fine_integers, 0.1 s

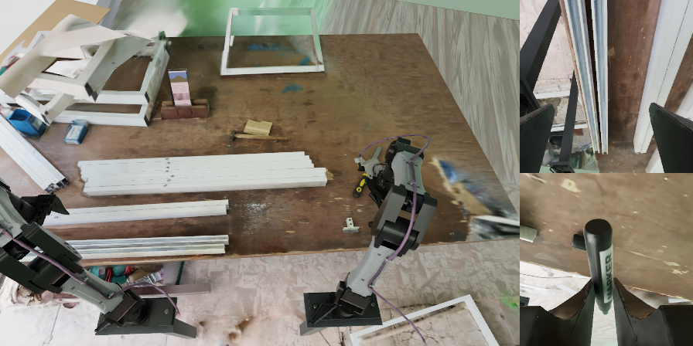R 294 -479 85, -3 0 -100, 42 -91 -1, 16. L 213 522 177, 1 0 -100, 100 1 1, 86. Camera -120 -45 978, 53 -2 -85, -3 -100 1
29406,-47855,8520,-30583,-6806,516,1563,21257,52217,17733,22090,22244,198,8553

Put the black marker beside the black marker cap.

29078,-52274,7979,-31295,-1783,88,0,21287,52238,17744,22088,22244,211,8662
